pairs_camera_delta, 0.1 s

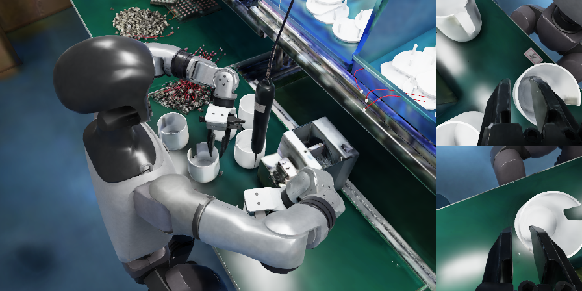R 83 170 784, -49 59 64, -15 -78 61, 17. L -4 16 890, -15 96 22, -97 -18 13, 19. Camera 815, 0 -62 -79

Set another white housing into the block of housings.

R: position x=+1 y=-7 z=-6 rotation rx=-0.1 ry=+14.7 rz=+18.1 grip=+1 | L: position x=+0 y=+1 z=+1 rotation rx=-0.4 ry=-0.3 rz=-0.1
